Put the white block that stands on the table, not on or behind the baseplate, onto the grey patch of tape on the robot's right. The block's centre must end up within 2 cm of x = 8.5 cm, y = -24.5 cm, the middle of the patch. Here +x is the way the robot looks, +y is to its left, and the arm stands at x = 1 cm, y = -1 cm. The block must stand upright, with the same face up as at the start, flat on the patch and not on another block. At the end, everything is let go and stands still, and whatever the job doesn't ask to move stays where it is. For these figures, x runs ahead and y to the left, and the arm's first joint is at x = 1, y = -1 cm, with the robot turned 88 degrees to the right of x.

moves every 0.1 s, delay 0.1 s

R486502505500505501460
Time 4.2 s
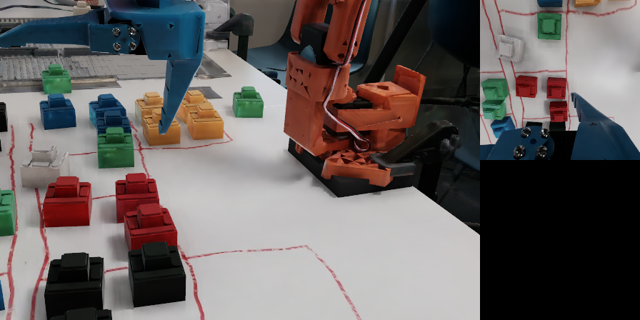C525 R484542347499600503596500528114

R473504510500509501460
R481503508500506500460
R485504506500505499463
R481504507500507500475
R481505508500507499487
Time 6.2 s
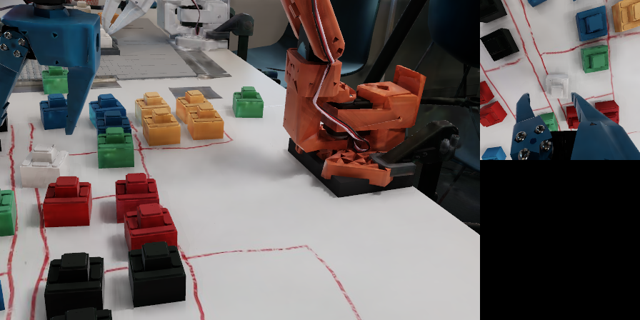C525 R463546355498600502600502505048

R500507499
R500513499
R500509499
R501509499
R500510499
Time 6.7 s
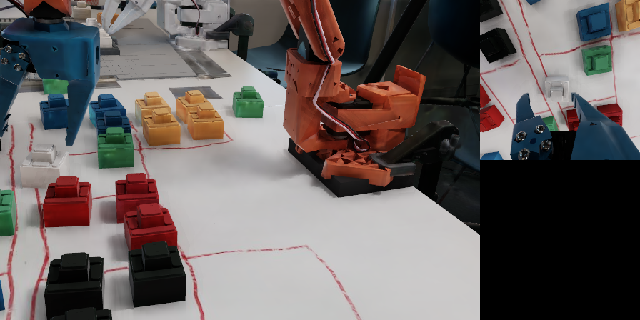C525 R463549355498600502600502504048

R501511500
R501508500
R501507500
R501508499
R501509499
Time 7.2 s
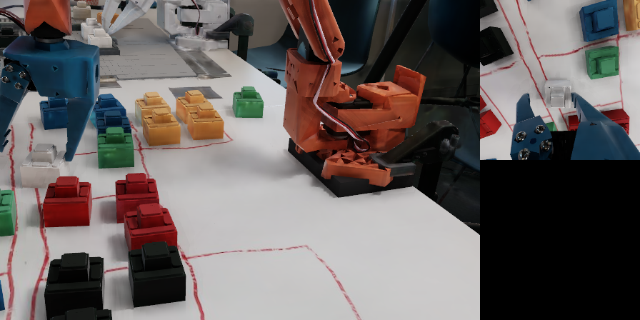C525 R463553355497600502600502504048

R501508500
R501505500500500499470
R501503500500499499470
R501501499500499500480
R501501499500500500488
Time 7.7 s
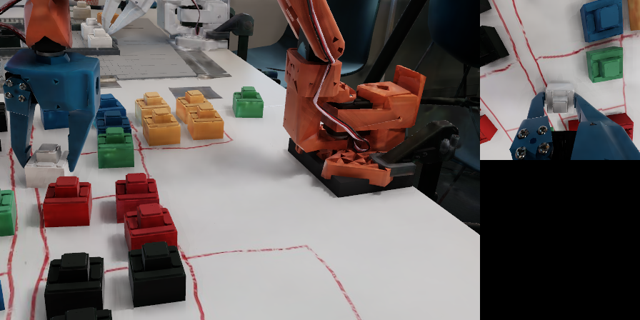C525 R463555355498600502600502504030

R501501500500500500488
R500501500500500500488
hold
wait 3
R500489500
R500477500
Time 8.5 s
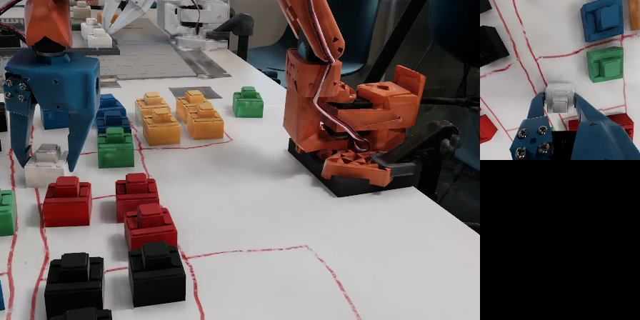C525 R463555355499600502600501504030

R500470502
R499467503499501503490
R504476515500507502490
R509484528500513502490
R513492534500516500490
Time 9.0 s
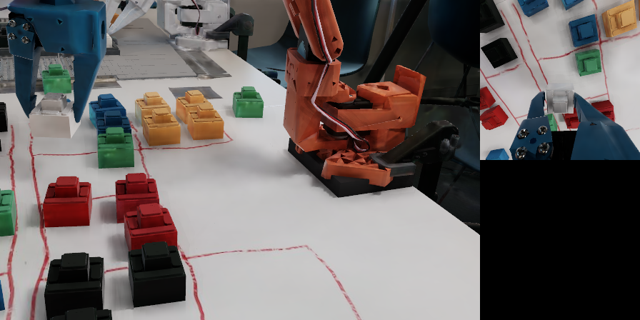C525 R465544359500600503600500498030

R513496533500516501490
R508498523500511502490
R508497523500512501490
R511498529500516501490
R507497521500511501490
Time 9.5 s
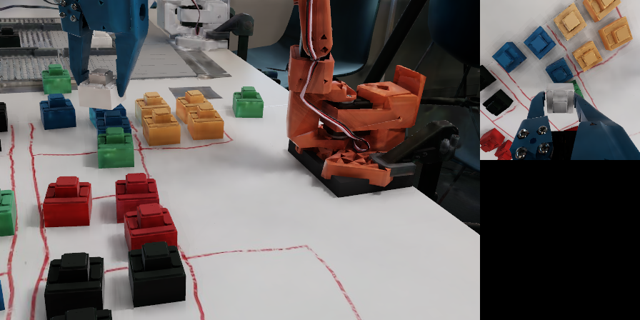C525 R471543373502600502596499474030

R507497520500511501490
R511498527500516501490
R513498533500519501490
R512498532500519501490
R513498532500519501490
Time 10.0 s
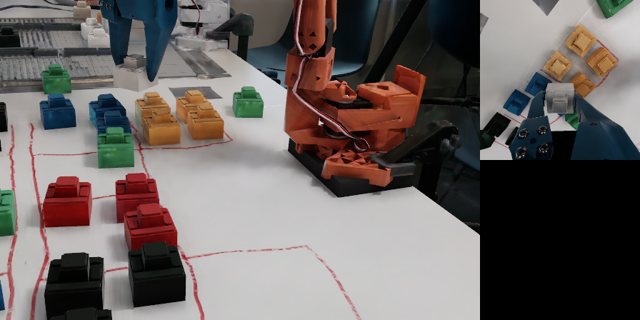C525 R477543387502600502586499449030

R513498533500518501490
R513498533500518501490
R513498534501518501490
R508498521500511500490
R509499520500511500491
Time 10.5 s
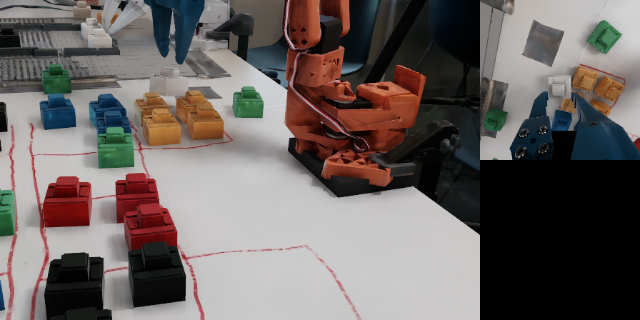C525 R483543403501600502566501425023

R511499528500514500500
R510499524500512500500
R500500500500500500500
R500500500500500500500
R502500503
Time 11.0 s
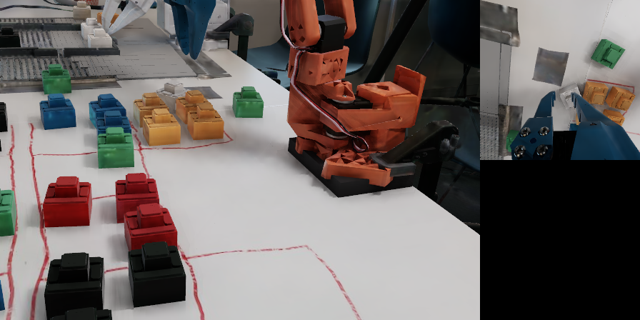C525 R486543411502600501555499416018

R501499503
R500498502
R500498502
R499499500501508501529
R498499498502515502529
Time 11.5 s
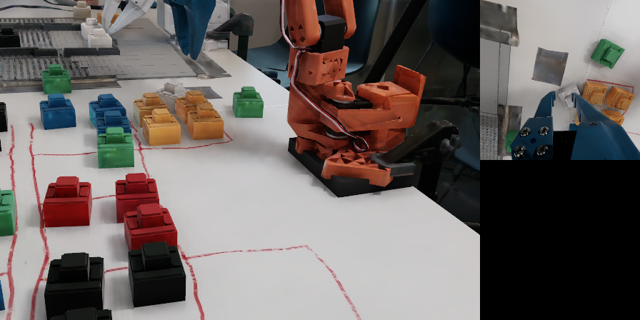C525 R486543411502600501552500415023

R497500496501517501519
R497501495500517501500
R496501495501516501500
R497500495501516501500
R496500495500516501500
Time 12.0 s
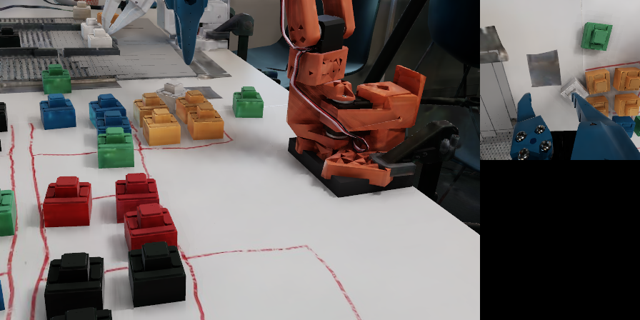C525 R486544410501600502521501402046

R496500495500516501500
R496501495500516501500
R496501495501516501500
R496501494500516500500
R496501494500516500500
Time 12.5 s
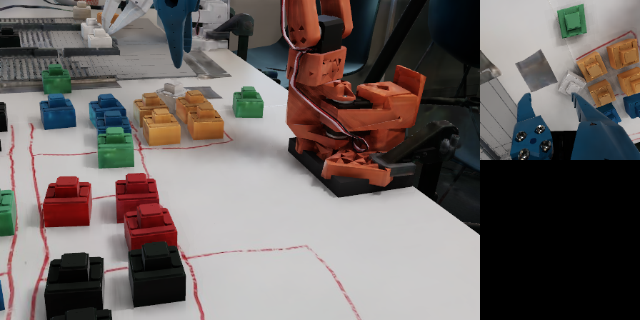C525 R484545408501600502488502401046

R496501495500516501500
R497501495501516501500
R496501495501516501500
R496501495500516500500
R496501495500516500500
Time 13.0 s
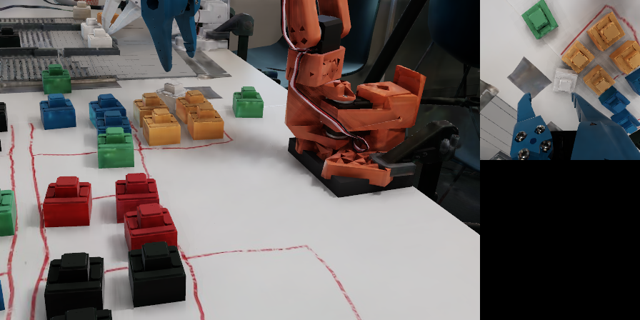C525 R483545405500600502457502410046

R497502495500516500500
R498500497500509501500
R498500498
R498499499
R498499500
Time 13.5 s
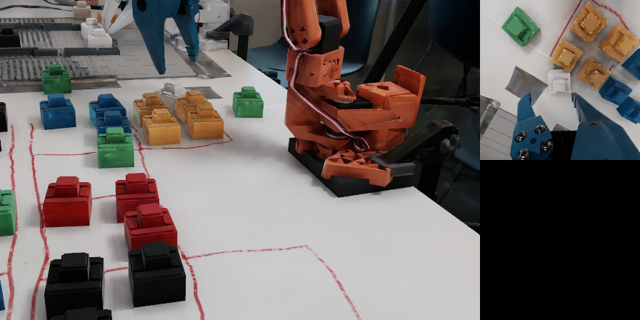C525 R482546404501600502441502419046

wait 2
R497506499
R497512498
R499510498
R501509498
R500510499
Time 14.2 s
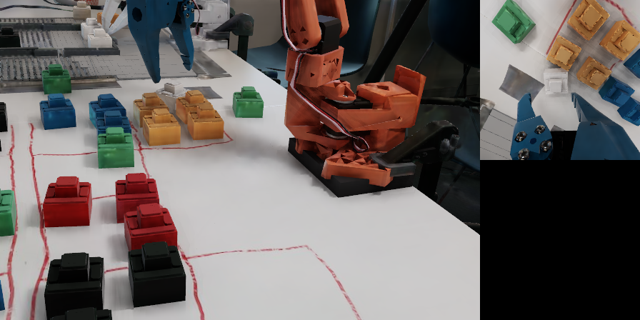C525 R481548404499600503442502419046

R501511498
R501508499
R501507499
R501508499
R501508499
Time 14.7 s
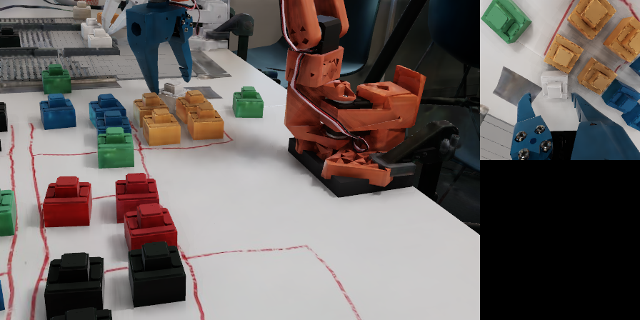C525 R481553404499600504442502419046

R501507499
R501505499499499499472
R501502499499500499472
R501501499500500499481
R500501499500500500488
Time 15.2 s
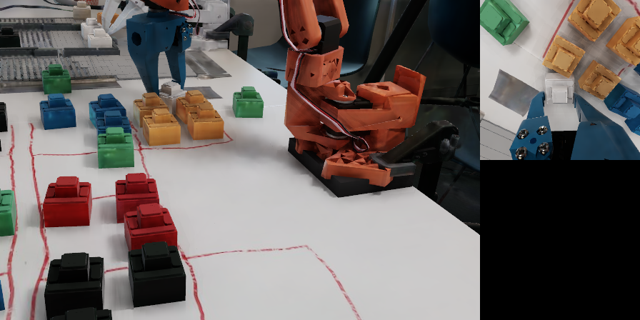C525 R481555404499600503442502419031

R500501499500500500488
R501501499499499499488
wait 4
R501491501500500500490
R501481502
R504480511500506501490
R506482523502511502490
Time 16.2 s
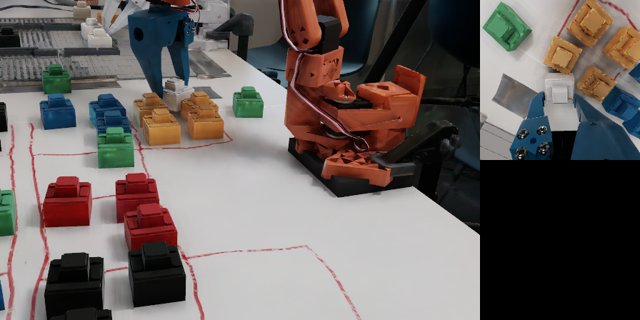C525 R482552403503600501441502419031

R512491529501514501490
R513498529500514501490
R512500523500512500490
R509504518500509501490
R506507514501506501490
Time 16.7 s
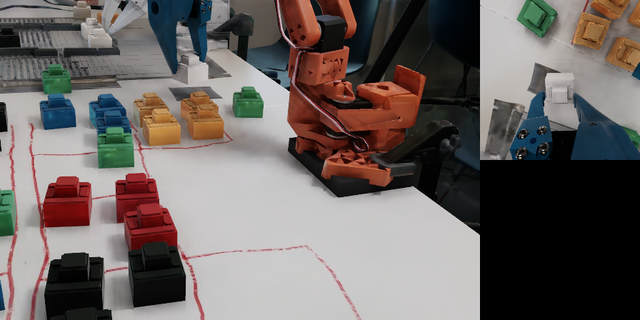C525 R486549415501600502427502432031

R505506512501505501490
R504504511501505501490
R503502507501503501490
R502502505
R501504504
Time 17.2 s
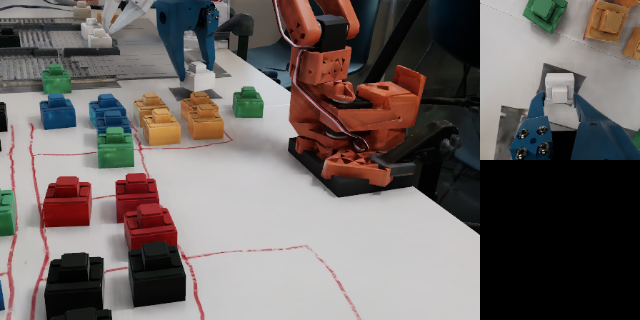C525 R488552418502600500423502436031

R502506503
R502506503
R502507502
R502503502
R502501502
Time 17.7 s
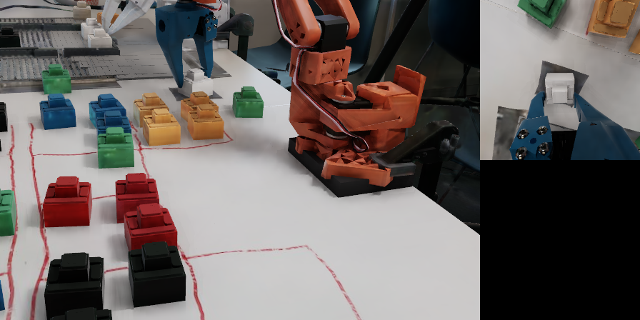C525 R487555419500600503423502437031

R502501502
R503500502
R503501502
R503501502
R502500501
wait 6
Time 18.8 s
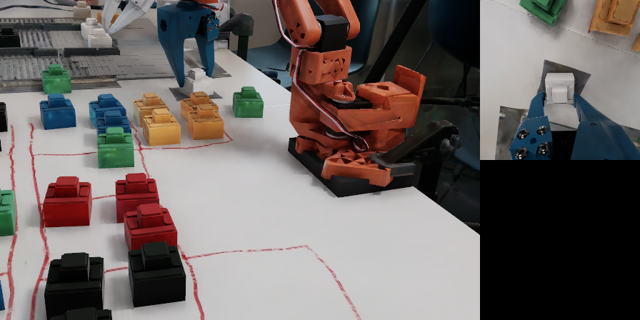C525 R488555420499600503422502437031

R500500500500500500514
R500500500500500500514
R500500500500500500511
hold
hold
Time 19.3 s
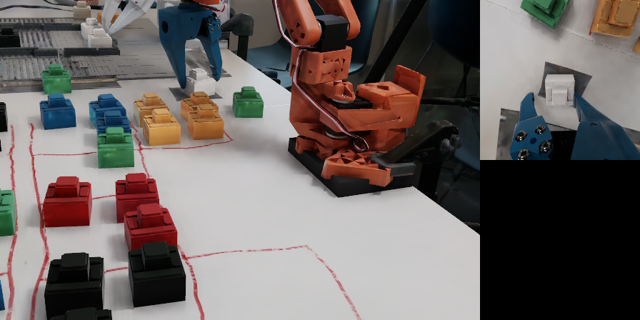C525 R488555420500600502422502438043

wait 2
R497492499
R496486497
R496469498503499502500
R497456500506500505500
R496469501506500505500
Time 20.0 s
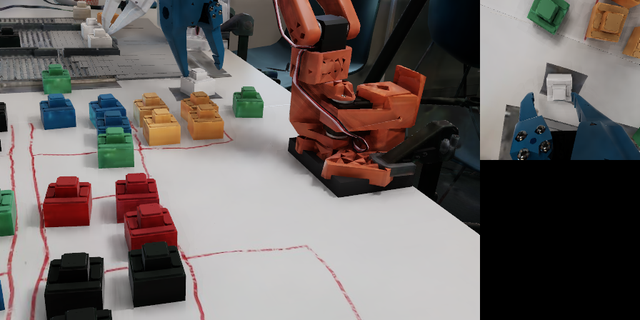C525 R489548419501600502422502438043

R497490500503500502500
R498498499
R499498499
R499498499
R498498500
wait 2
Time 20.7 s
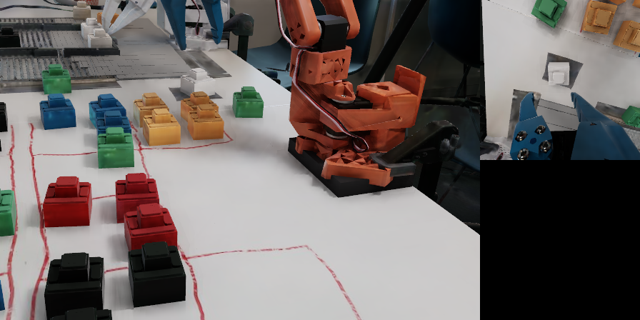C525 R488543420497600507422502438043

hold
hold
hold
hold
hold
hold
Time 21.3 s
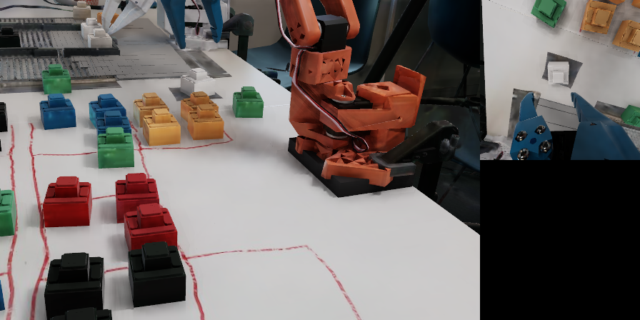C525 R488542420497600507422502438043

hold
hold
hold
hold
hold
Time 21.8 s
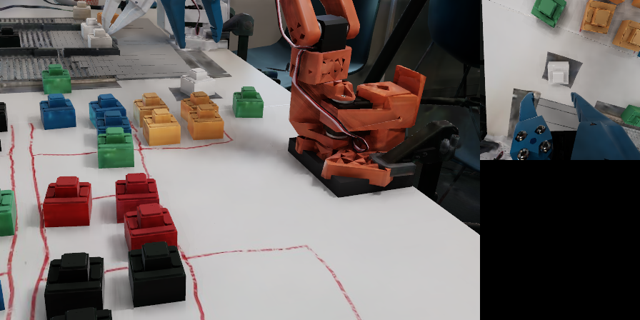C525 R487542420497600507422502438043

hold
hold
hold
hold
hold
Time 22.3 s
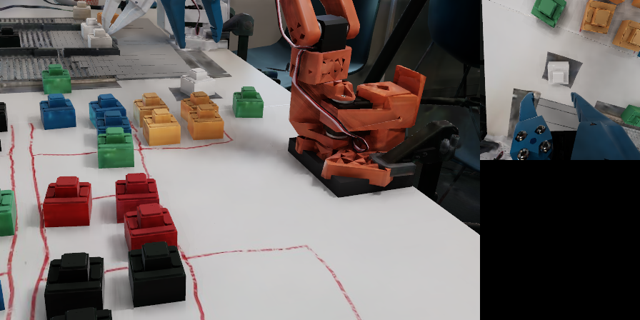C525 R487542420497600507422502438043

done
